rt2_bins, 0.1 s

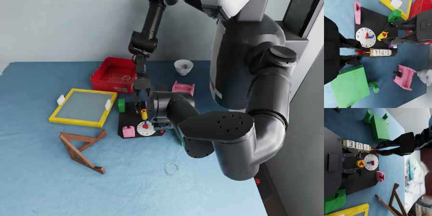R 394 6 39, -5 67 -74, 100 8 0, 28. L 310 94 25, 4 -49 -87, -100 -8 0, 14. Camera 315 703 724, -1 -73 -68, -100 1 0

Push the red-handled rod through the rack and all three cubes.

0 128 128 128 128 128 128 255 128 126 128 128 128 128 255
